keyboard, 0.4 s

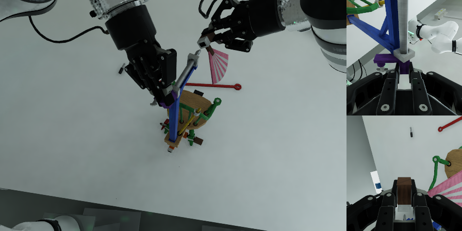R 92 324 386, -69 65 33, 57 76 -30, 21. L -14 319 197, 40 72 -57, 66 -66 -36, 18. Camera 756, 1 89 45, 100 -1 0

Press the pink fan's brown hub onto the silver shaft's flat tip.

R> a4 r1 s7 x20 L> x18
